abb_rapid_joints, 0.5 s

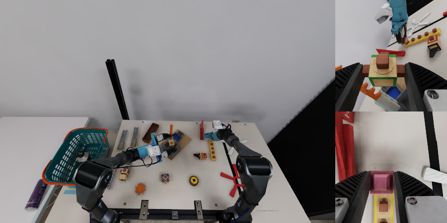R joints -1 106 -69 -5 27 7, 461 -296 45, 50 -4 -86, -7 -100 1, 31. L joints -18 99 -40 57 -59 10, 343 -3 160, 44 -89 -14, -72 -26 -64, 54. Camera -87 36 853, 70 -2 -71, 1 -100 3
T_ROB_R: MoveAbsJ [-1.5,105.9,-69.2,-4.9,27.4,7.4], vmax, fine, tool0;
T_ROB_R: g_MoveTo 31.1;
T_ROB_L: MoveAbsJ [-18.0,98.7,-39.9,56.9,-58.7,10.2], vmax, fine, tool0;
T_ROB_L: g_MoveTo 53.7;

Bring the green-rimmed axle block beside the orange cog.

T_ROB_R: MoveAbsJ [-1.9,104.4,-71.3,-3.8,32.6,6.8], vmax, fine, tool0;
T_ROB_R: g_MoveTo 0.0;
T_ROB_L: g_MoveTo 12.2;
